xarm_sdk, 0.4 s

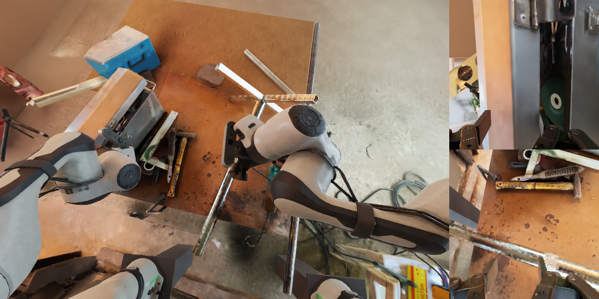R 438 47 296, 0 37 -93, 100 0 0, 54. L 461 596 266, 33 80 -51, -20 -46 -86, 64. Camera 266 43 934, 33 5 -94, 9 -100 -3
right.set_servo_cartesian([438.5, 47.1, 295.7, -180.0, -21.9, 89.9])
right.set_gripper_position(522)
left.set_servo_cartesian([460.6, 595.7, 265.9, -120.4, 0.2, -22.9])
left.set_gripper_position(619)

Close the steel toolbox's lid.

right.set_servo_cartesian([438.4, 47.2, 295.7, -180.0, -22.0, 90.1])
right.set_gripper_position(517)
left.set_servo_cartesian([456.4, 572.3, 273.1, -114.9, -0.3, -21.6])
left.set_gripper_position(623)
